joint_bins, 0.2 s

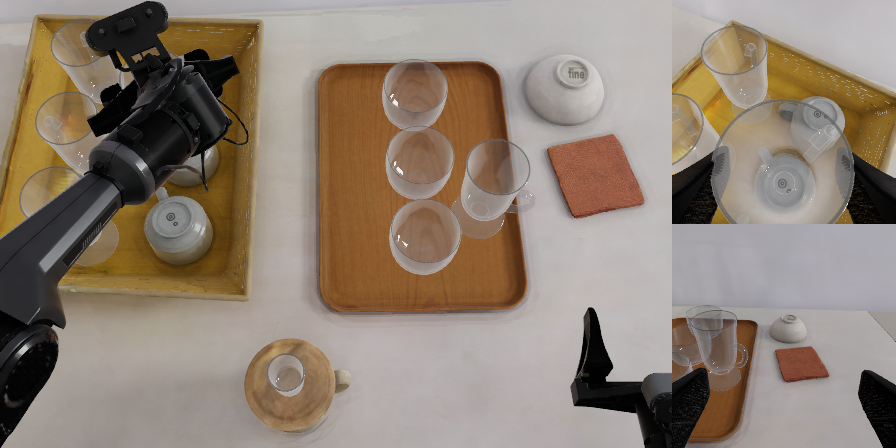R joints -3 2 0 -1 15 -1, 187 -308 203, 98 -4 -21, -3 -100 3, 100. L joints -27 110 -88 50 51 -81, 480 191 190, 62 33 -71, 46 -89 0, 70. Camera 12 -9 863, 40 0 -92, -2 -100 -1

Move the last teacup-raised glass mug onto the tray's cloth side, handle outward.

128 128 128 128 128 128 255 126 124 118 119 136 142 132
